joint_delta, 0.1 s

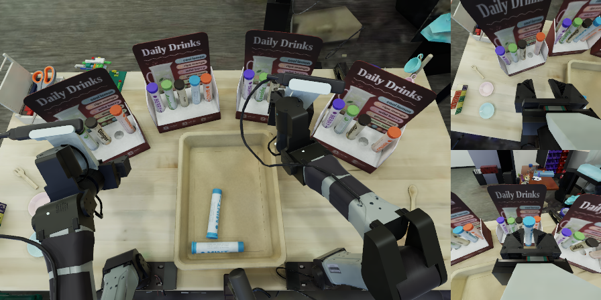R joints 23 84 51 11 31 12, 460 -167 206, 93 -17 -33, -18 -98 0, 26. L joints 20 49 46 -43 8 9, 268 318 185, 70 10 -71, 14 -99 -1, 49. Camera -13 3 844, 43 1 -90, 0 -100 -2

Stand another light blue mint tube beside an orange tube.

R491522496536494492483 L500500500500500500501
